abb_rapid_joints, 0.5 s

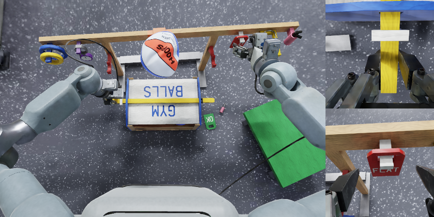R joints -12 22 -33 103 92 -27 31, 622 -330 408, 76 6 -64, 8 -100 0, 77. L joints 14 -40 45 -84 1 30 61, 447 228 168, 0 -16 -99, -100 -1 0, 22. Camera 155 -8 1213, 24 1 -97, 0 -100 -1
T_ROB_R: MoveAbsJ [-12.2,21.5,-33.2,103.2,92.4,-26.9,30.6], vmax, fine, tool0;
T_ROB_R: g_MoveTo 77.4;
T_ROB_L: MoveAbsJ [13.8,-40.2,44.9,-83.8,1.4,29.7,61.2], vmax, fine, tool0;
T_ROB_L: g_MoveTo 22.0;

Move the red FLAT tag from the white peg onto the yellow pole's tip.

T_ROB_R: g_MoveTo 77.6;
T_ROB_L: MoveAbsJ [14.2,-41.7,44.2,-84.2,2.1,31.4,61.3], vmax, fine, tool0;
T_ROB_L: g_MoveTo 8.4;
